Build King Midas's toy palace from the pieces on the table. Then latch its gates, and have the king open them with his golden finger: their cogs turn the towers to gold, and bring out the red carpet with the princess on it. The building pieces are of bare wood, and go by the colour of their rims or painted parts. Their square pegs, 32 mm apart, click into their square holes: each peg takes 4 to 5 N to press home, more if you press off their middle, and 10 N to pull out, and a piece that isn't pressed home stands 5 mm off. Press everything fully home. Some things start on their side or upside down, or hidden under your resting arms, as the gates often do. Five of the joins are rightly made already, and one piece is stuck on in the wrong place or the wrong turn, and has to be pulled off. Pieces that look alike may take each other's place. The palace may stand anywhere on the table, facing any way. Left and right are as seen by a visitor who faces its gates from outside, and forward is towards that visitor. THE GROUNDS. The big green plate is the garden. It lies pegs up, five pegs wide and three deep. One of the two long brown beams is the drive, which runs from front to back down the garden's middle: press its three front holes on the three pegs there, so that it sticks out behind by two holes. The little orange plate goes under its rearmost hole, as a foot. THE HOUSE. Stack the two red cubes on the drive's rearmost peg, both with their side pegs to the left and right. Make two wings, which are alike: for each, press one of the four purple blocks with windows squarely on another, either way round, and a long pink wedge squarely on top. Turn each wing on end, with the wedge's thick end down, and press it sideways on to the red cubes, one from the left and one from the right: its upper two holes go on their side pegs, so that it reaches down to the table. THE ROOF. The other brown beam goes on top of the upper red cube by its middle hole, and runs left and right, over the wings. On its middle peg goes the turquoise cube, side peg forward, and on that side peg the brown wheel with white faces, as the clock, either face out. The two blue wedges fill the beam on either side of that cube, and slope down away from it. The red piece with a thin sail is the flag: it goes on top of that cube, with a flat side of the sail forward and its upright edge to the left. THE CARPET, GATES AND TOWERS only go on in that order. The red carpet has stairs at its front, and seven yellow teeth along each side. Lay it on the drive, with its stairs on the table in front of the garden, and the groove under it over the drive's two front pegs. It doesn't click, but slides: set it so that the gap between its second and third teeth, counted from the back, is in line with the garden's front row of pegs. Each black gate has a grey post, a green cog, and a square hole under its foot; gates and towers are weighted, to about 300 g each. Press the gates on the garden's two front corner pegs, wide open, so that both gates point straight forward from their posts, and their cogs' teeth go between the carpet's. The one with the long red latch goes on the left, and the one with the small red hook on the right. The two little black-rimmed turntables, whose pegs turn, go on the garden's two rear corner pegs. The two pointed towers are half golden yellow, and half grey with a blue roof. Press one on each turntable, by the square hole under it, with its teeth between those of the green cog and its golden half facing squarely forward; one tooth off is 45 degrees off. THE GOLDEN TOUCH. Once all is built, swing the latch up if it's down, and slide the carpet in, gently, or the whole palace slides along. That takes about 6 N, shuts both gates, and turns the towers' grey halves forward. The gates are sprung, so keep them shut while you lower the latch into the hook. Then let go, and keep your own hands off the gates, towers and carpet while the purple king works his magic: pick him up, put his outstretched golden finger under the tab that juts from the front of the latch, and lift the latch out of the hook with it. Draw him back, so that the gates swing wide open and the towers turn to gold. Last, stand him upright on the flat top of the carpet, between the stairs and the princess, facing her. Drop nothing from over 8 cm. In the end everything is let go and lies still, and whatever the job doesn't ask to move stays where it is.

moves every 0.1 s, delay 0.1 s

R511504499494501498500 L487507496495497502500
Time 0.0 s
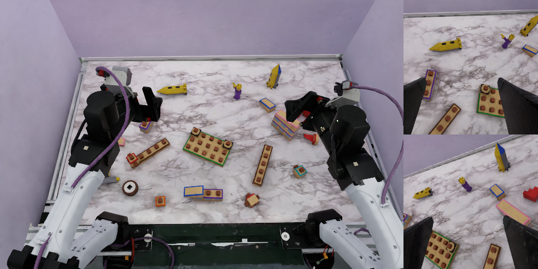C560 R573670377486521597591541505086 L464666379531521593594480474087

R522509498489503496500 L475513491489495503500
R531512497484504494500 L464518487484492504500
R533507496483503492500 L460516483483492505500
R531506494482502492500 L463514481484494505500
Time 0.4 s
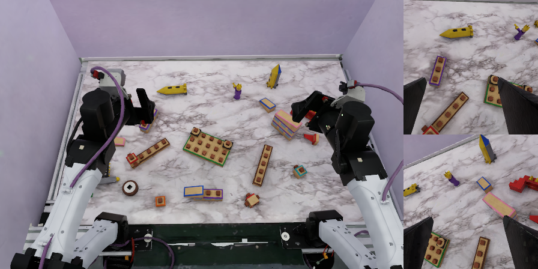C560 R580674377492532594592539495086 L457671378523532592596480483087

R530508492482501492500 L464516480483495506500
R530510491481501492500 L464519479481495506500
R531511491481501492500 L465519480481496506500
R531511492480501491500 L465520480481496505500
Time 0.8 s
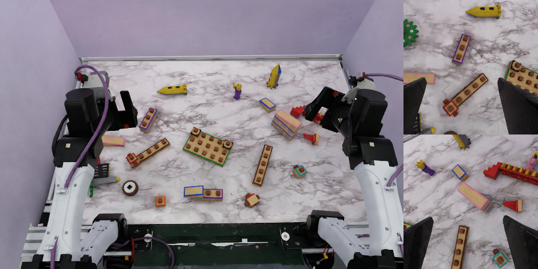C560 R591678376499550587594531484086 L444676373511548587598483497087

R532510491481501491500 L465522480480496505500
R532509491481501491500 L466520479481496505500
R533508491481501492500 L466519480481496505500
R523504492487500494500 L478512485487499503500
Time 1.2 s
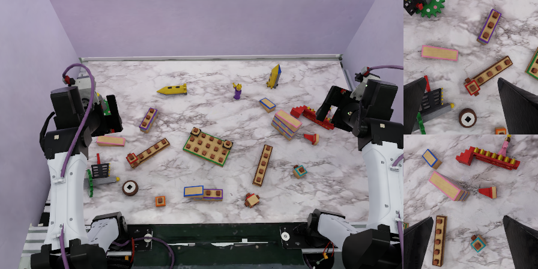C560 R601683375506566575595520475086 L431684368500565576599488510087

R522503493488500494500 L480510486488499503500
R520502492489500494500 L481508488489499503500
R522500495489501493500 L479506489490498503500
R518498496492501494500 L483503492493499503500
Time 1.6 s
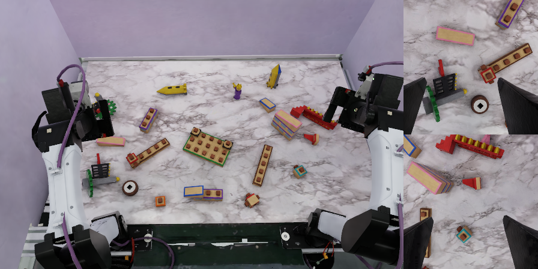C560 R607686373509575566595513473086 L424688364496574567599492515087

R516499495493501495500 L486503492494499503500
R516497495494502495500 L487501493495499503500
R517495497495502495500 L485501494495498503500
R515496498495502495500 L485501494495498503500
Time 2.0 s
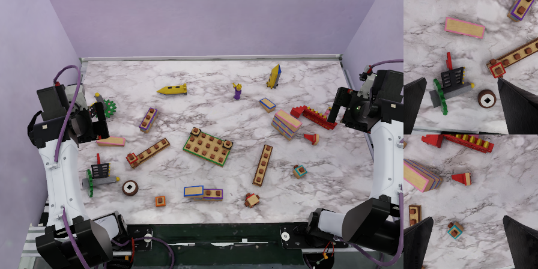C560 R611687372511580560595508471086 L420691362493578562598495517087

R514496497495502495500 L487500495495498503500
R513495497496502496500 L488499495496499503500
R514495497496502496500 L488499495496499503500
R514495498496502496500 L487499495496498502500
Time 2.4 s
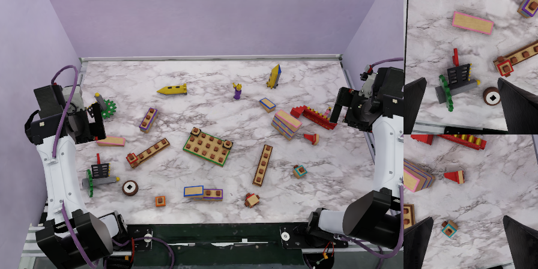C560 R613689372513582555595505470086 L417692361491581558598497519087

R511494498497501496500 L490498496497499502500
R508493499499501497500 L493497498
R507493498 L496496498
R506492499 L496495498
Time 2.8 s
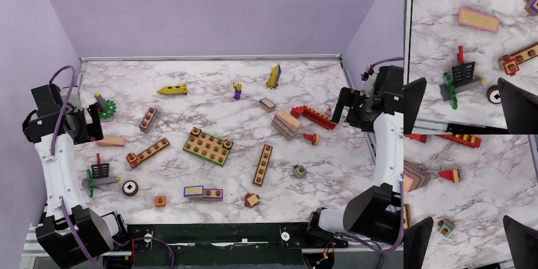C560 R615689372514584553595503470086 L415693361490583555598498520087

R506492499 L496495498
R506492499 L497495498
R506492499 L497495499
R506492499 L497495499
R505492499 L497495499
R505492499 L497495499
R505493499 L497495499
R504493499 L497496499
R504493499 L497497499
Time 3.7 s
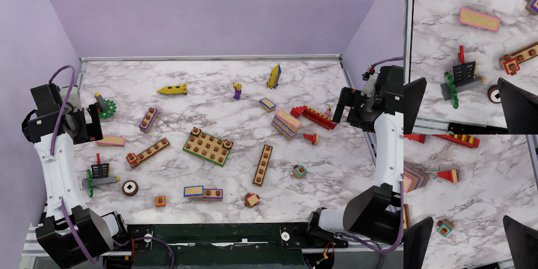C560 R615689372515584553595502469086 L415692360489583555598499520087

R504493499
R504493500
R504493500
R504493500
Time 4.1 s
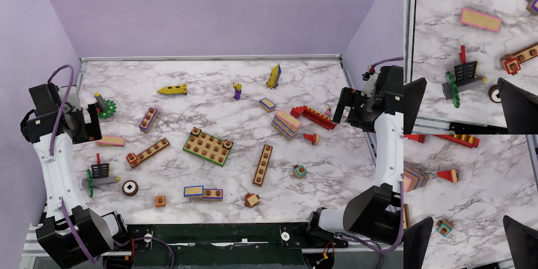C560 R615689372515584553595502469086 L415692360489583555598500520087

R504494500
R504494500
R503495500
R502496499
R502496499
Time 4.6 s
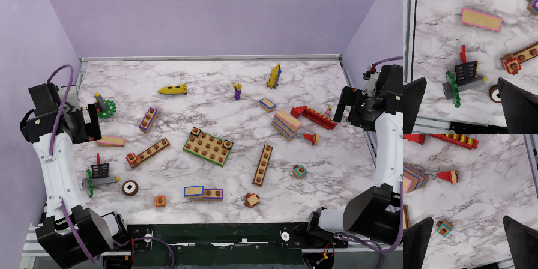C560 R616688372516583553595502469086 L415692360489583555598500520087

R502497499
R502496500
R502496500
R488499504501493499479
R474502509502486500479
R461505511504480501484
R452508513505476502500
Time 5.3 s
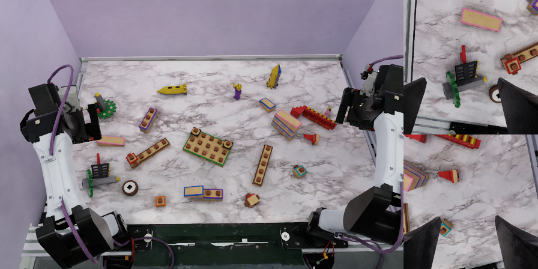C560 R613688373514583554597501474066 L415692360489583555598500520087

R463507509505481502500
R462505509506481502500
R460504509507479503500
R464504507506482503500
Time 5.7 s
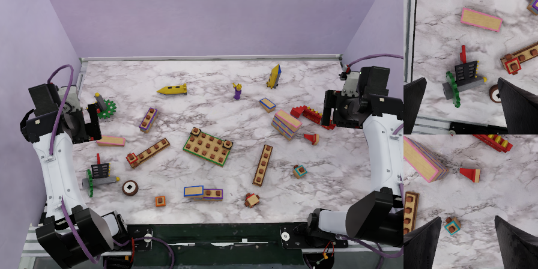C560 R602691374502583556600503493065 L415692360489583555598500520087

R460505506507480503500
R457505505507479503500
R463504503507482503500
R459503502507480504500
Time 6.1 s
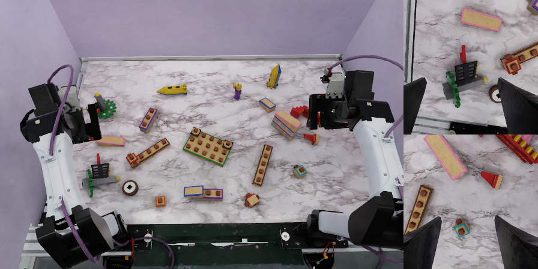C560 R591694375490581558599505511065 L415692360489583555598500520087

R458503500507479504500
R464503500506482503500
R459504497507480504500
R457504496507479505500
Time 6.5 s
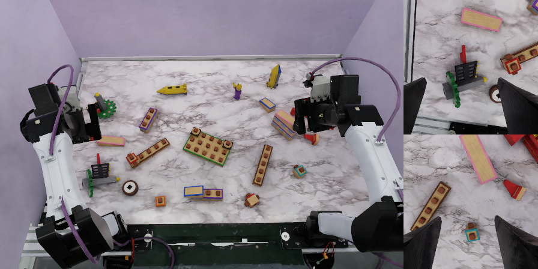C560 R582695375478579558596506528065 L415692360489583555598500520087

R463503496506482504500
R459502493507479505500
R458503492507478505500
R464504491506482505500
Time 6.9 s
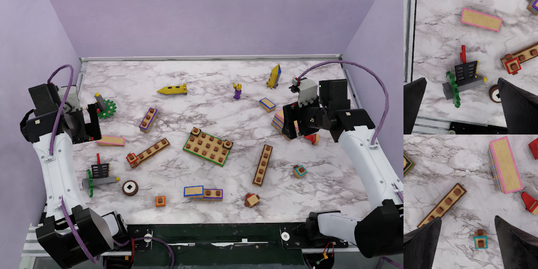C560 R572697373467576556590507543065 L415692360489583555598500520087

R460503488506480505500
R459503487507478506500
R465502488506481505500
R462503485506479506500
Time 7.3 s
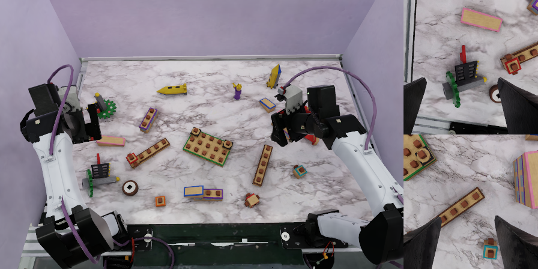C560 R562699369455574551580508559065 L415692360489583555598500520087

R461503482507478506500
R466503484506482506500
R464503480506480506500
R463502478507478507500
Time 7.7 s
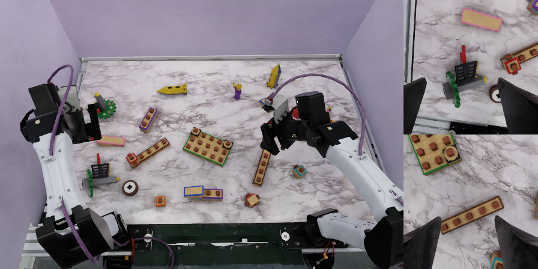C560 R553701364445571545569508572065 L415692360489583555598500520087

R468502481506481506500
R466503476505479507500
R465502474506478508500
R470502478505481507500
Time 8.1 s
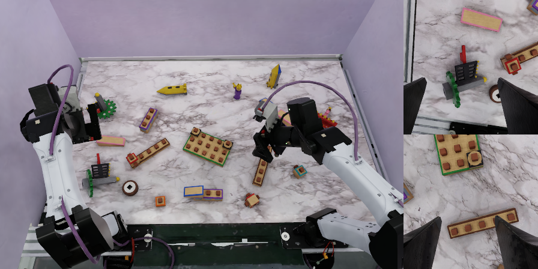C560 R545703358436567537556507583065 L415692360489583555598500520087

R469502472505479507500
R468501471506478508500
R473502474505481507500
R472504469504480508500
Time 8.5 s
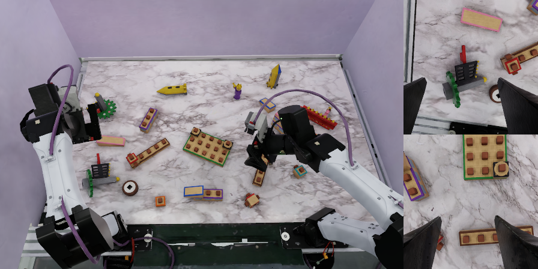C560 R537704351428564527540506592065 L415692360489583555598500520087

R471504468505479508500
R475504472504481508500
R474506468504479508500
R474508468504479509500
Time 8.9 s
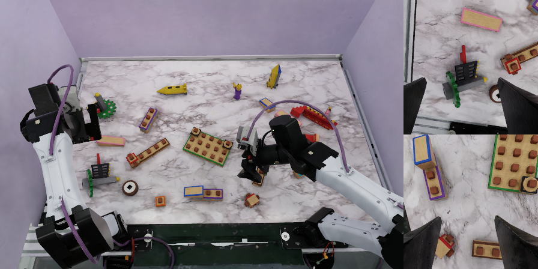C560 R531707343422560516524505597065 L415692360489583555598500520087

R476508469504481508500
R477511470503482508500
R479510477504485508500
R480512479503486507500
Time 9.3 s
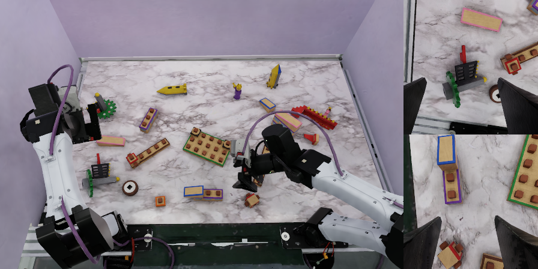C560 R526711336418557505509504600065 L415692360489583555598500520087

R484510482502489506500
R486510487501492505500
R489510490501494505500
R489511491500495504500
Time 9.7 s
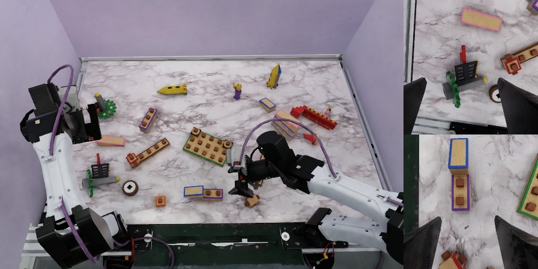C560 R522714332416554501501501600065 L415692360489583555598500520087

R491512491500496503500
R492508492499496503500
R493508492499497503500
R494509493499497502500
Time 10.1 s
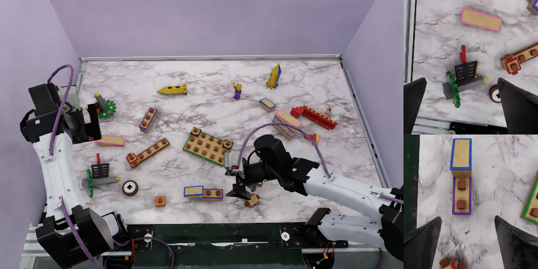C560 R521717332415553499499500600065 L415692360489583555598500520087

R494511492498497502500
R495510492498498502500
R496507492498498502500
R496504492499498502500
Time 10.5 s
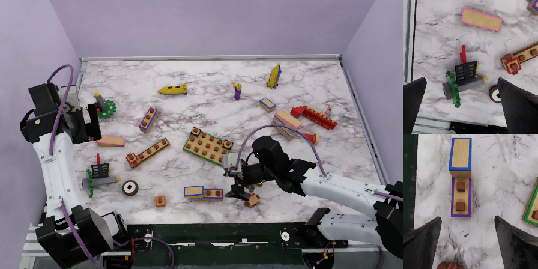C560 R520719332415553499499500600065 L415692360489583555598500520087

R496503493
R497503493
R498504493
R499504493
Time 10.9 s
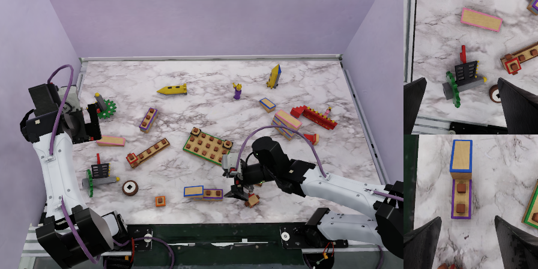C560 R519719331415552499498499600065 L415692360489583555598500520087

R499504493
R499505493
R499505493
R499505493
R499505493
R499505493
R499504493
R498501495
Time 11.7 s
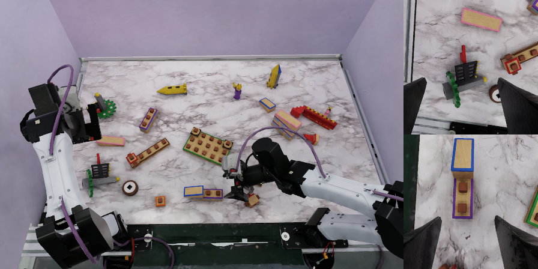C560 R519720331415552498498500600065 L415692360489583555598500520087

R499500497
R499499498
hold
hold
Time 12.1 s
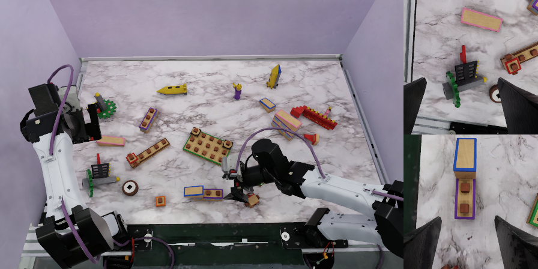C560 R519720330415552498497500600065 L415692360489583555598500520087

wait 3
R496505498499501500500
R492510497500502500500
R489515497500504500500
R489517500501506500500
R490513506502506501500
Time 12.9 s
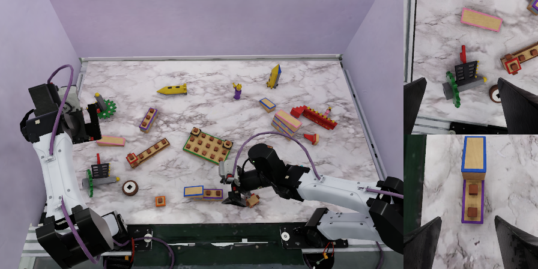C560 R517724327415553496497503600065 L415692360489583555598500520087

R490510509503506502500
R490508511503505502500
R491508509503504502500
R493504508503503502500
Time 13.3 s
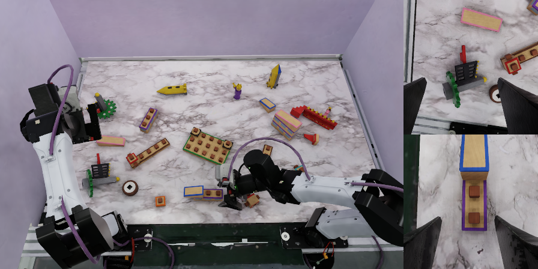C560 R515729327415553498499503600065 L415692360489583555598500520087

R494504508503502502500
R494503507503502502500
R495505506503502501500
R496507505502502500500
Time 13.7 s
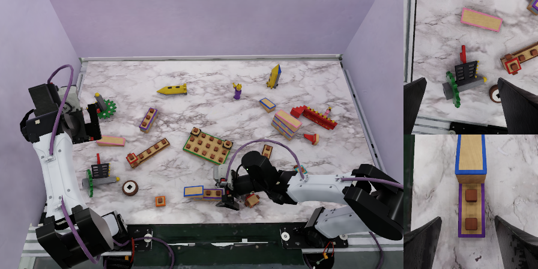C560 R514731327415552499500502600065 L415692360489583555598500520087

R495506505502502501500
R495507506502502501500
R496505506502502501500
R497501506503502501500
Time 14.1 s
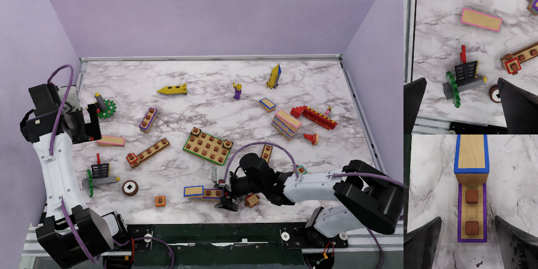C560 R513734327415552498500503600065 L415692360489583555598500520087

R497498506503502501500
R498497505502502501500
R499498505
R499499505
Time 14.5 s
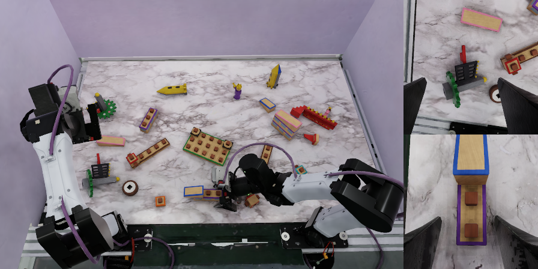C560 R512734327414552499500502600065 L415692360489583555598500520087

R500499505
R500499505
R500499505
R500499505
R500499505
R500499505
R500499505
R500499505
R500499504
R500499503
R499499502
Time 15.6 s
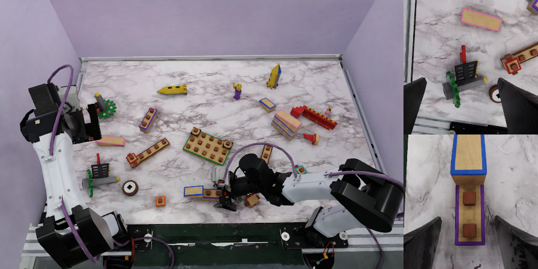C560 R512734328414552500501501600065 L415692360489583555598500520087

R499499502
R499499502
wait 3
R500499501501500500460 L511502504498500497479
R500500501501500500460 L521504507496500493479
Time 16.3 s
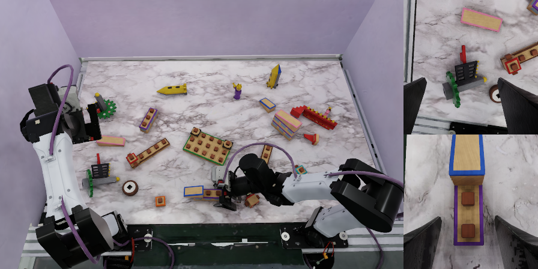C560 R512734328414552501501501600059 L415692360489583555598500520084

R500500501500500500460 L535507510492499490484
R500500500500500500469 L544508510490498488500
R500500500500500500469 L544508506489497489500
R499499500500500500469 L543508502488495490500
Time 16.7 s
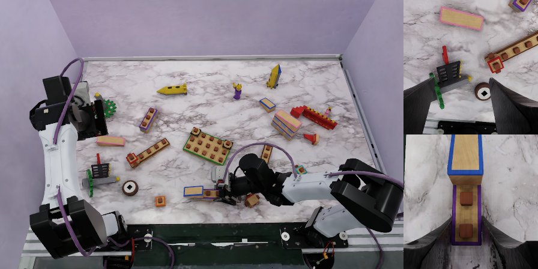C560 R512734328414551501501501600031 L424694364498586550598492518066

L543507499487493491500
L543507498486493492500
L544508495485493493500
L544509492484493495500
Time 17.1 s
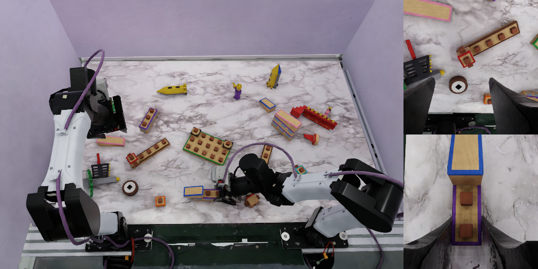C560 R512734328414552501501501600031 L438695367506591541597485520066

L543508490484493496500
R499492501 L544508488484492498500
R498486501 L543508486484492500500
R498480502 L541508484484492501500
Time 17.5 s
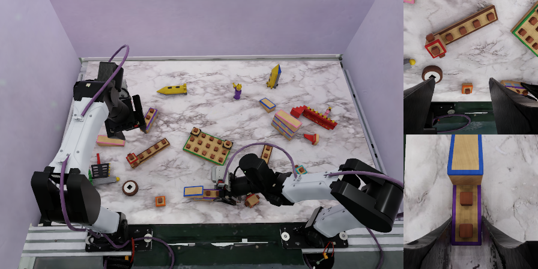C560 R512734328414552501502501600031 L453698366511595528595482524066

R499469496499498500490 L540509482485492503500
R500461490498496501490 L538510480485492504500
R502459484496495501490 L537510478485492505500
R508465472493492500490 L534512477486492506500
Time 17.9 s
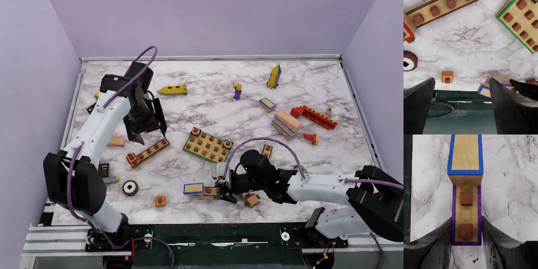C560 R512726329414551502502500600031 L467700363511598516595485528066

R513472461489489499490 L530514477487492508500
R517476452487487498490 L528516477488493509500
R513482461488489498490 L518512482491494508500
R513482459488489498490 L511514485494494507500
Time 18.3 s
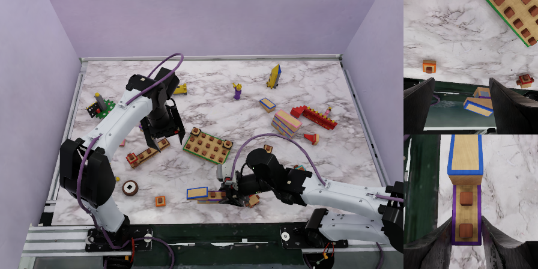C560 R516718321414551494496506600031 L480705359508600505594491533066

R515483458486488498490 L505515487495495507500
R519482451485487498490 L505519487496496507500
R515482460488489500490 L502520487495497508500
R514486462486494495490 L500524487496498507500
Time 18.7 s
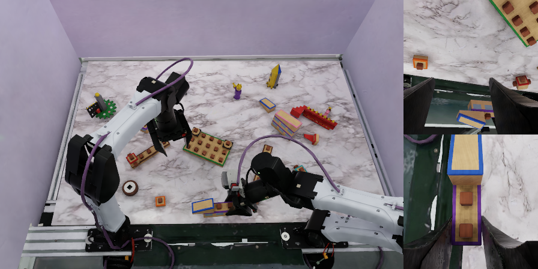C560 R520715311416552482489516598031 L483708357506600502593494536066

R515491463483498490490 L496526491497498506500
R510497471483504485490 L494526492498499505500
R504500484486511483490 L494524492499499505500
R496504499491517482490 L495517494499500504500
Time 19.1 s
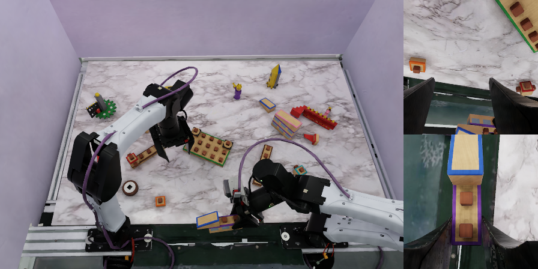C560 R524713301421556474490530595031 L484714355504600499593497537066

R491509507494521482490 L495511494499500504500
R487511514497524483490 L495506495499500504500
R484510518500525485490 L494506493499500505500
R480508523503526488490 L494506492498500505500
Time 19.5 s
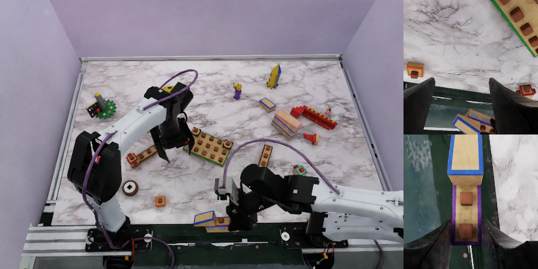C560 R521718302429568483513536592031 L484716355504600500593496538066

R477506526505527490490 L494506492498500505500
R474504529507527493490 L493506491498500505500
R470501531510527496490 L493506491498500505500
R467498534512527499490 L493506491498500505500
